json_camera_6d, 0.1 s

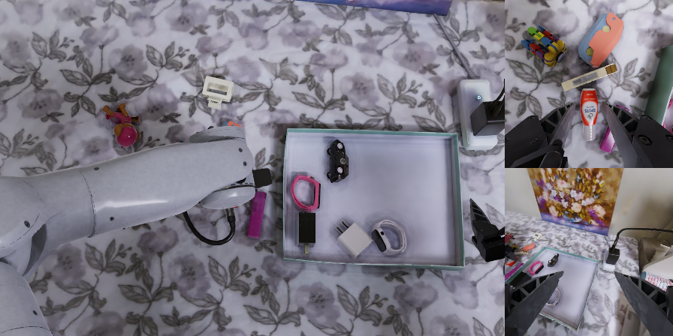R 347 41 920, -20 -58 79, 97 -25 6, 78. L -41 48 1116, -2 18 98, 98 -19 6, 41. Camera 1091, 0 -32 -95
{"right": {"position": [0.347, 0.041, 0.920], "rotation": [-0.163, -0.775, -0.610, 0.967, -0.250, 0.058], "gripper": 0.078}, "left": {"position": [-0.041, 0.048, 1.116], "rotation": [-0.201, -0.964, 0.174, 0.979, -0.194, 0.058], "gripper": 0.041}}

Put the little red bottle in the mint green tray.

{"right": {"position": [0.347, 0.041, 0.920], "rotation": [-0.163, -0.775, -0.610, 0.967, -0.250, 0.058], "gripper": 0.078}, "left": {"position": [-0.041, 0.050, 1.117], "rotation": [-0.201, -0.963, 0.178, 0.979, -0.193, 0.062], "gripper": 0.000}}
